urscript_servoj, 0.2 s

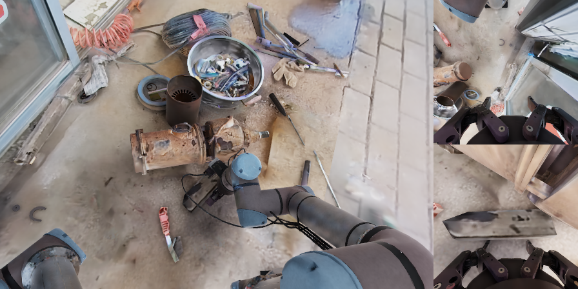R joints 97 -88 144 -152 -86 144, 333 -188 5, 7 8 -99, 70 -72 0, 87. L joints -46 -53 -111 -86 71 43, 371 436 414, 47 0 -88, 3 100 1, 88. Camera 3 4 999, 46 -17 -87, -4 -98 17
servoj([1.7001, -1.5344, 2.5158, -2.6468, -1.5020, 2.5152]) # right
rq_move(1) # right
servoj([-0.7963, -0.9220, -1.9323, -1.4991, 1.2400, 0.7557]) # left
rq_move(0) # left

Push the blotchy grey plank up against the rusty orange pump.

servoj([1.7082, -1.5278, 2.5064, -2.6472, -1.5062, 2.5589]) # right
rq_move(0) # right
